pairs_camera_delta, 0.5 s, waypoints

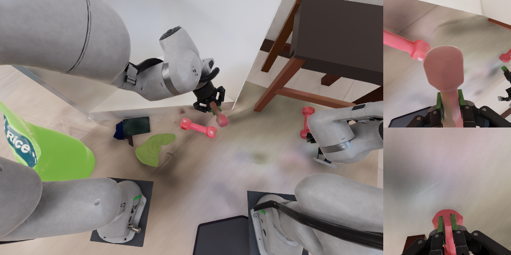R 590 64 770, 11 14 98, -95 -29 15, 14. L 103 -73 659, 47 52 71, 84 -51 -18, 27. Camera 824, -3 -37 -93

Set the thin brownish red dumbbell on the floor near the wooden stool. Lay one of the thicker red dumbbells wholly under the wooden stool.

R: position x=+2 y=+13 z=+35 rotation rx=-1.5 ry=-0.4 rz=+0.2 | L: position x=+68 y=+27 z=+31 rotation rx=+2.6 ry=-4.1 rz=-2.5 grip=-27
